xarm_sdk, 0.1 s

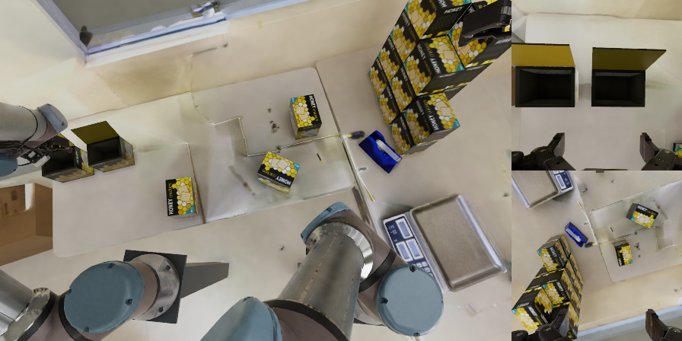R 396 -373 820, 44 -1 -90, 9 100 4, 88. L 408 699 295, 6 -7 -100, 25 -96 8, 88. Camera 66 -21 1192, 30 4 -95, 1 -100 -3
right.set_servo_cartesian([395.9, -372.7, 819.5, 177.6, 26.1, 173.8])
right.set_gripper_position(850)
left.set_servo_cartesian([407.7, 699.0, 295.1, 175.3, -2.3, 14.8])
left.set_gripper_position(850)

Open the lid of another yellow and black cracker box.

right.set_servo_cartesian([470.9, -388.7, 747.0, 175.3, 22.7, 170.4])
left.set_servo_cartesian([407.6, 699.0, 295.0, 175.4, -2.3, 14.8])
left.set_gripper_position(846)
